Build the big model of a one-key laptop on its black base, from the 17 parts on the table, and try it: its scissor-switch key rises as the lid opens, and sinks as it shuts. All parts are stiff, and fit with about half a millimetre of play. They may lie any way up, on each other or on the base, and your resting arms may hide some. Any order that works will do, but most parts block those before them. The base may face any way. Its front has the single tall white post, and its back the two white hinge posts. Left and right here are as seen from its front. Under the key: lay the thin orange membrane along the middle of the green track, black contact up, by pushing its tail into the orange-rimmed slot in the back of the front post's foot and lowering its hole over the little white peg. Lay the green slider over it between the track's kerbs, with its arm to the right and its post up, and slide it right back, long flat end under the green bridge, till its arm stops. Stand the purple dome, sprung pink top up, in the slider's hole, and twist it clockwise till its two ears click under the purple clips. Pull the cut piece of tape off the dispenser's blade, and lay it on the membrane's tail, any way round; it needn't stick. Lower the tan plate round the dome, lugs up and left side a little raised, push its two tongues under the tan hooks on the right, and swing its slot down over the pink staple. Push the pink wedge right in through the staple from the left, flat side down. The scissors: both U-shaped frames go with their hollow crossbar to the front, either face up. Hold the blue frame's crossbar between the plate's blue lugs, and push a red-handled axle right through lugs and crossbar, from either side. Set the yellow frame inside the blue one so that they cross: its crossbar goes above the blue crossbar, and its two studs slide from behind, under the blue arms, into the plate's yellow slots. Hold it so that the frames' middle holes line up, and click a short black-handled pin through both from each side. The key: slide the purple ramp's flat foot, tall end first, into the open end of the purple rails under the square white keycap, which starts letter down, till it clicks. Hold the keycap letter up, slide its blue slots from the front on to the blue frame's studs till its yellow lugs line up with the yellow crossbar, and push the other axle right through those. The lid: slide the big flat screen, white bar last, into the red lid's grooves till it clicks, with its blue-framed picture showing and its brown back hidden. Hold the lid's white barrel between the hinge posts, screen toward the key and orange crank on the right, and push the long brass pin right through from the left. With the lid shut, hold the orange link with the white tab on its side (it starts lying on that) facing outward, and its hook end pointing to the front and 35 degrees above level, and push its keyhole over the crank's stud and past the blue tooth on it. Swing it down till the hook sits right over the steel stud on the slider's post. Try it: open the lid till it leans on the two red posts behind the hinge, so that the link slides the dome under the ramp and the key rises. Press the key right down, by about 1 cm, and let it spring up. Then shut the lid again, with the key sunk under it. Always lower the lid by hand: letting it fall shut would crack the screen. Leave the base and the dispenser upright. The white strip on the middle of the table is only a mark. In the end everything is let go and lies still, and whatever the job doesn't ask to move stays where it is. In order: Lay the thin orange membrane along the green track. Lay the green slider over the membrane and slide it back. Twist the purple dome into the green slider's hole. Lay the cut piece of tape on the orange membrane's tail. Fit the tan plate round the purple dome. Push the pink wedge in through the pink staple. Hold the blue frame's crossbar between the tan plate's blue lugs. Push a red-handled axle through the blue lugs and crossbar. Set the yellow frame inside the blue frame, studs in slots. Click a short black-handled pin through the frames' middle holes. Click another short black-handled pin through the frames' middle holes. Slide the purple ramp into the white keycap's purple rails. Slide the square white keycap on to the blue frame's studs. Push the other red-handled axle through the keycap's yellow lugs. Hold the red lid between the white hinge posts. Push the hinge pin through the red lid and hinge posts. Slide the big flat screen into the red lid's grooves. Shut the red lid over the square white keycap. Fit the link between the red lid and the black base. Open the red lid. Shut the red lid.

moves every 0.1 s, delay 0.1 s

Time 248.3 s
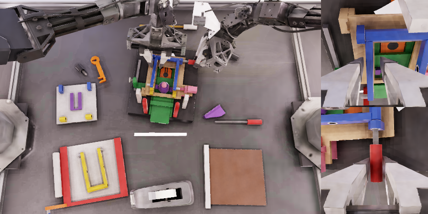C573 R534689338447582479515533593013 L504687336499596471599497486018

R494500501
R496500501
R498500501
R499499500
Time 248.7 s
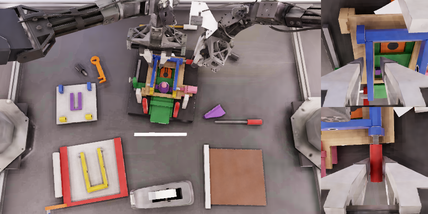C573 R532689339447582479515533593013 L504687336499596471599497486018

R501499500
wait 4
R497500501
R495501501
R494500501
R494500501
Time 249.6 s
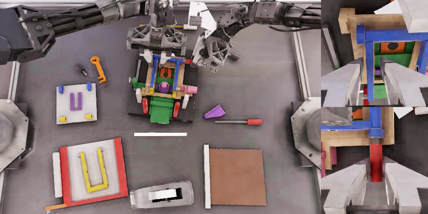C573 R532689339447582479514532594013 L504687336499596471599497486018

R493500501
R495501501
R496500501
R498501500
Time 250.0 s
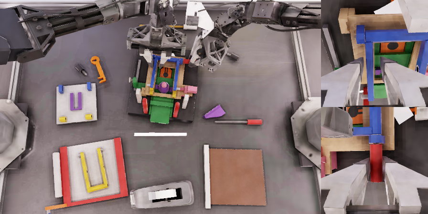C573 R530689339447582479514532594013 L504687336499596471599497486018

hold
R499500500
R500499501
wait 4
R500499500500501501514
R500499501500501501512
R500499500499501501509
hold
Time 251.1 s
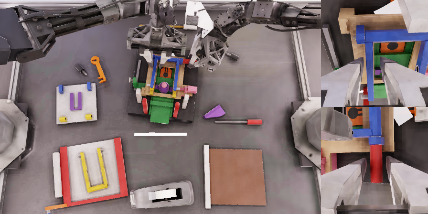C573 R530689339447582479514533593023 L504687336499596471599497486018

hold
hold
L500501498
hold
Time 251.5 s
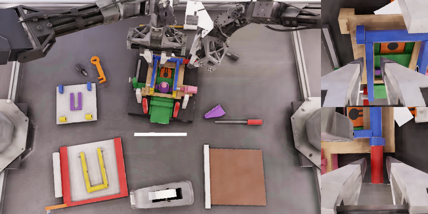C573 R530688339446582479515533593023 L504687336499596471599497486018

hold
hold
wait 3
R506493502500500499506 L500490504500500500507
R511485506501500500506 L499482508501499500507
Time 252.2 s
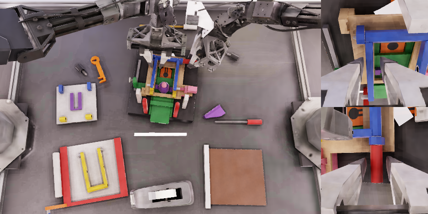C573 R530688339447582479514533593025 L504686336499596471599497486020

R520480507 L498470506501500500505
R526480507 L497461503501502499500
R520486504 L498466503
R516495502503504501500 L496466494503505497500
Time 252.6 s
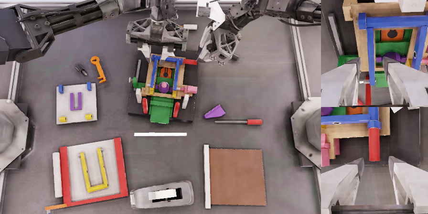C573 R538682341446582480515533593029 L503678336497595470599498484025

R515501500506508502500 L493466485503509497500
R514501501508509503500 L491465480503511497500
R521504502509511504500 L489471471503511498500
R528506501510512505500 L486475467503510498500
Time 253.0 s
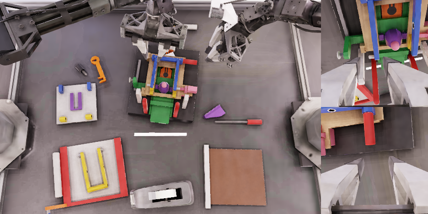C573 R543682341442581492522525594029 L501668331496596474596496474025

R527507501508511504500 L486481472502509499500
R529508501508512504500 L487487472502512498500
R533509500509514504500 L486493474503514498500
R532510500508514503500 L483496467504515498500
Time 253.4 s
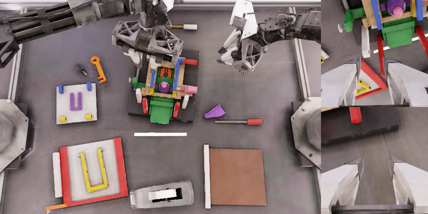C573 R554684341437577510533514593029 L497663321495597477592495460025

R527509501506513503500 L482497463504514498500
R520508500503509502500 L485499467503511498500
R516507499502508502500 L484501468502510498500
R515506499502507502500 L483501467503511498500
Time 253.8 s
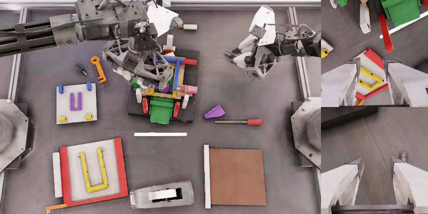C573 R561685341436573524543508590029 L491662309495598481585495447025

R515508498502507501500 L482500463503512498500
R511507499500505501500 L487501474502509499500
R510506499500505501500 L487501475502509499500
R512506498501505501500 L484503473502510499500
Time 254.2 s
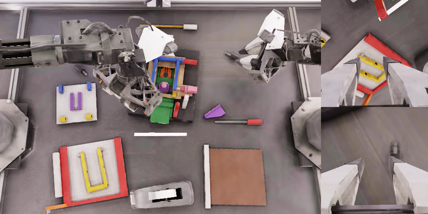C573 R566686341437571531547505588029 L487662299495599485578495438025

R513507497501505502500 L481502465503512499500
R510507498500504501500 L487502473502509500500
R509507498500505502500 L487502473502509499500
R510507498501505502500 L484503472503509500500
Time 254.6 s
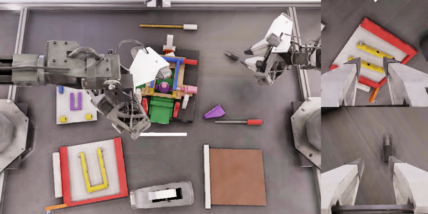C573 R569687341437568536551502586029 L482662289495599488570495429025

R513507497501506502500 L482503465503511499500
R514507497501506502500 L480504461503514499500
R514507498501506503500 L481504462504515499500
R509506498500504502500 L481507464504516499500
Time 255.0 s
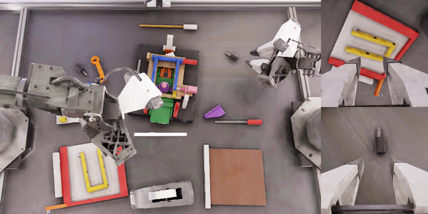C573 R574688341438565544556498583029 L476661276496600492557496418025

R504506497 L482510466504517499500
R500505496 L484520470504514499500
R499505496 L485526472503511499500
R498504497 L486530474503509500500
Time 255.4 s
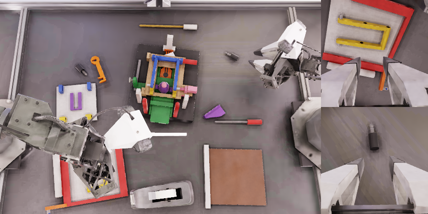C573 R576688342439564546559499581029 L471666264497600497542498409025

R498504496 L488532479503509500500
R498505496 L490532485503508500500
R499505496 L492531490503507501500
R498505496 L494526493503506501500
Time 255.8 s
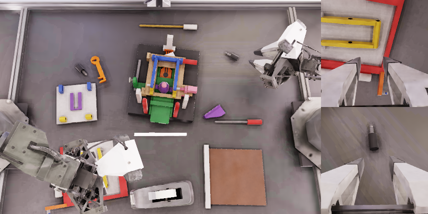C573 R576688342439564546559499581029 L468674257500600499532499405025

R499505495 L494523495502505502500
R499505496 L494518498502503502500
R498505496 L495516499502503502500
R498505496 L495516499502503502500
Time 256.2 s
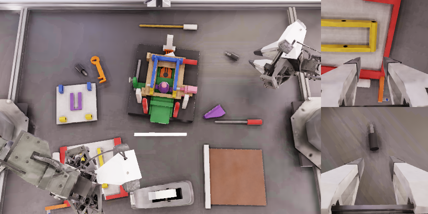C573 R576688342438564546559499581029 L467678255500600500529500404025

R498505496 L495516498502504502500
R499505496 L494515498502504502500
R498505496 L494516498502503502500
R498505496 L495514499502503502500
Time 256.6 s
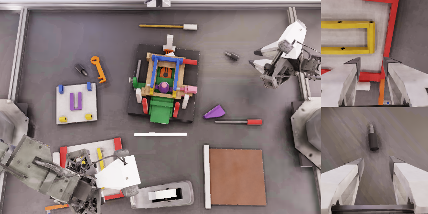C573 R576688342438564546559499581029 L467680254500600501526501403025

R498505496 L496511501502501502500
R498505496 L497508503
R498505496 L497507503
R498505496 L497508503
R498505496 L496508502
R498505496 L496508502
R498505496 L496508502
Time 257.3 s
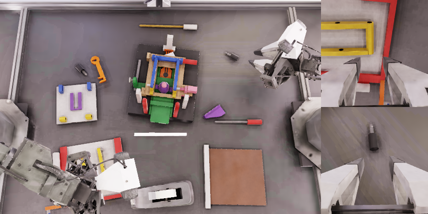C573 R576688342439564546559499581029 L467681254501600501525501403025

R498504496 L497508503
R499502497 L497507503
L497507502
L497507502
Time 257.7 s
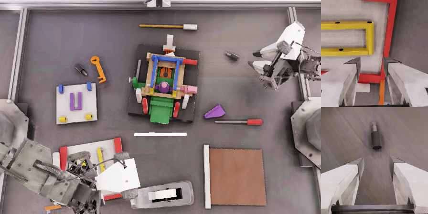C573 R575689341438565544558499582029 L467681254500600501525501403025

L497507503
L497507502
L497507502
L497507502
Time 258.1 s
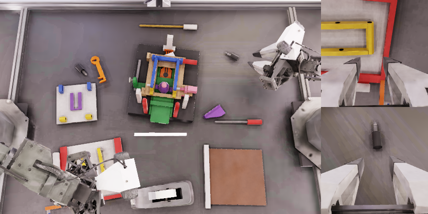C573 R575689341438565544558500582029 L467681254500600501525501403025

L497507502
L497507502
R499501500 L497507502
R498500501 L497507502
R497500501 L497507502
R497499500 L497507502
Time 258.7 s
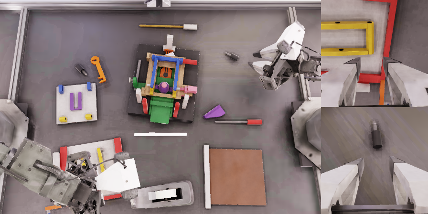C573 R575689341438565544559501581029 L467681254500600501525501403025

R498499501 L497507503
R498499501 L497507503
R498499501 L497507502
R499499501 L497507502
R498499501 L497507502
R498499501 L497507502
R498498502 L496507503
R498499501 L497507502
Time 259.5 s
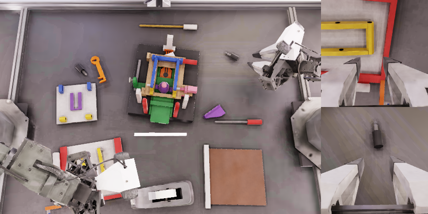C573 R575689340438565544559501581029 L467681254500600501525501403025

R498499501 L497507502
L497507502
R498499501 L497508503
R498499501 L497507502
R498499501 L497507502
R491504506501497500500 L496518505501499502500
R484509510502494500500 L495529508502498503500
R478513516502493501500 L495538507502499503500
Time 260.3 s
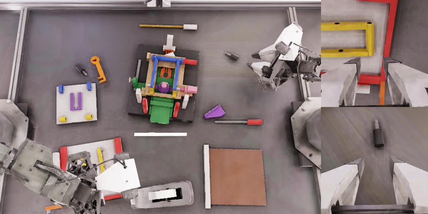C573 R573692341438566542557500582029 L466684254500600501525501403025

R477514519502494501500 L496538507502499502500
R482510516502496501500 L497530506
R483508513502497501500 L497526506
R484507512502498501500 L496524507501499502500
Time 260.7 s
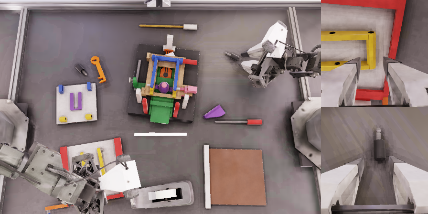C573 R568697345436566539553501585029 L466693254501600502525502403025

R486505510 L495522506501499503500
R488503509 L496519506501499502500
R489502507 L495517506501499502500
R489502507 L495517506502499503500
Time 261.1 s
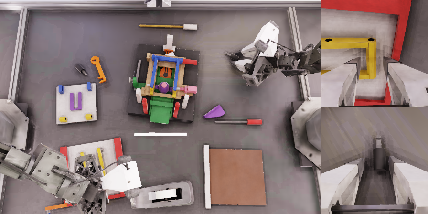C573 R565700348435566539552501585029 L466697254501600502525501403025

R490501506 L495515506502499503500
R494501504 L495512506502499503500
R496501501 L496509506
R499501501 L497506504501499501500
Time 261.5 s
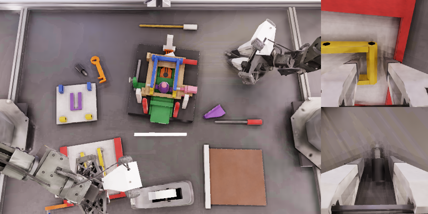C573 R563700349435564540552500585029 L466699255500600502525502403025

R501501500 L498503501500500501500
R501500501500500499500 L498503501
L498502501
L498502501
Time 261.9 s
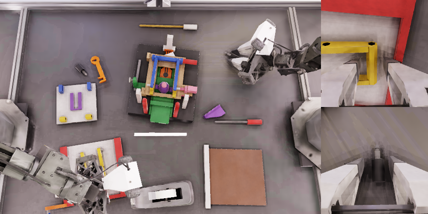C573 R563700349435564540552500585029 L466699255500600502525502403025

L499503501
L499503501
L499502501
L499502501
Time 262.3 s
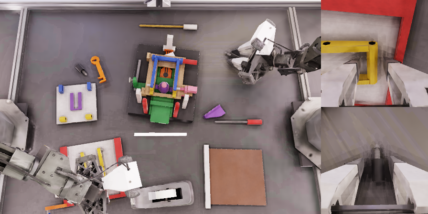C573 R563700349435565540552500585029 L466699255499600502525502403025

L499503501
L499502501
L499502501
L499502501
L499502501
L499502501
L500502501
L499502501
L499502501
R500500500500500500477 L499502501500500500475
R501500500500500500477 L499503501500500500475
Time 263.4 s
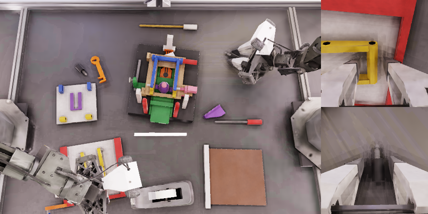C573 R563700349435565540552500585019 L466699255499600502525502403012

R501500501501500500488 L499502501500500500488
R500499500501500500493 L499502501500500500489
R501500500500500500493 L499502501500500500489
R501500500500500500493 L499502501500500500489
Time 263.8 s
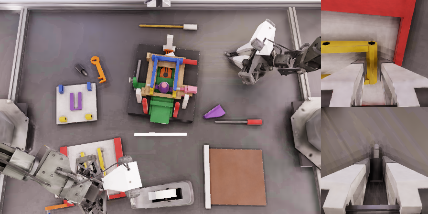C573 R563700349435565540552500585013 L466699254500600502525502403011

L499502501
L498502501
L499503501
L498502501
L499502501
L498503502
L499502501
L499502501
L498503502
L499502502
L499502501
L498503501
L498502502
R500491501 L499493502
R500481501 L500483502
R497466500501500504490 L501471502
R493455501502500508490 L502464503
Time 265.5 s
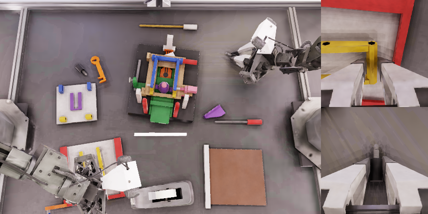C573 R564696348435565538552502585013 L466695255499600502525502403012

R486454495502496511490 L503466504499495499490
R480459489501492513490 L504473505499490498490
R480468489501492512490 L504481506499489498490
R476478486496491510490 L505476507499485498490
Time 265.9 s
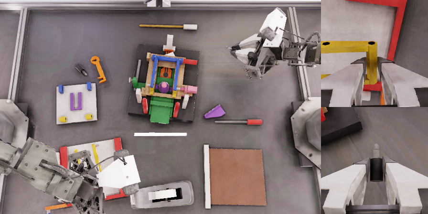C573 R559683345425557535548509587013 L466685255501600501532501405012

R470485483491489509490 L506469510499482497490
R463489479489485508490 L506462512499479496490
R460491476489483506490 L506460512499479496490
R471492483493488504490 L505473510499485497490
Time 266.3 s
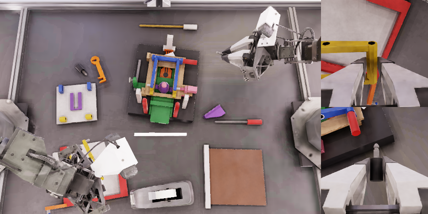C573 R550681338418555516535526590013 L468673258504600501553498415012

R471493483493488503490 L506472509499486497490
R468493482491486503490 L506468510499482497490
R474492487494489503490 L505475509500486498490
R476496487493489502490 L506474512500486498490
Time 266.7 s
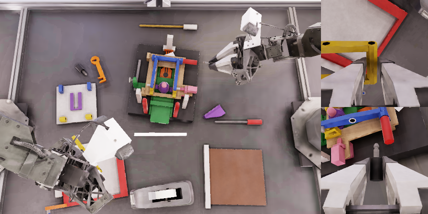C573 R542681332416555498522537590013 L469663260507600500567495426012

R476499487491489500490 L508470515500483497490
R480498490493491500490 L508475513500486497490
R482501491494492499490 L510476517500485497490
R483506493493493498490 L511475520499482497490
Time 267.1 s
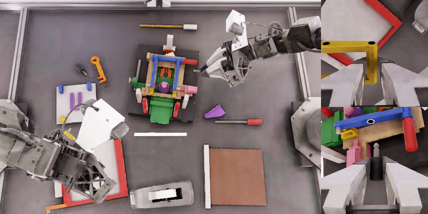C573 R537684328419556485516546587013 L471655263509600501578493438012

R487503495496495499490 L514475526499479497490
R491497499499497501490 L515478529499478497490
R494493501501499503490 L515484529499478497490
R494493502501499503490 L515488528499478497490
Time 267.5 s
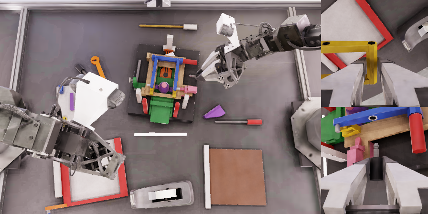C573 R535686327421558479514551585013 L475647272513599502591489461012

R494492502501499503490 L516492528500478497490
R495492502502499503490 L517495529500478497490
R495493502502499503490 L517499530500478498490
R495492503502499503490 L517501532499478498490
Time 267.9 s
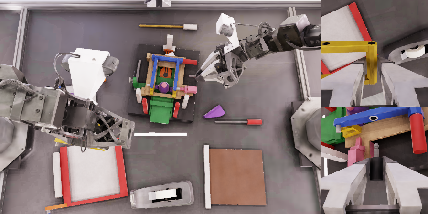C573 R535686326421557479514551585013 L480644280516599505598485486012

R495493502 L520502537499478497490
R494492503 L522503540499478497490
R495493503 L522503542500477497490
R494492502502499503490 L522503542500477497490
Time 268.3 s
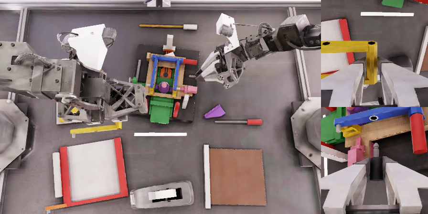C573 R535687326421557479514551585013 L486643292518598508597481513012

R495492503 L515503528500486498490
R494492503 L515503529500486498490
R495492503 L517503533499482498490
R495492503 L514503528500486499490
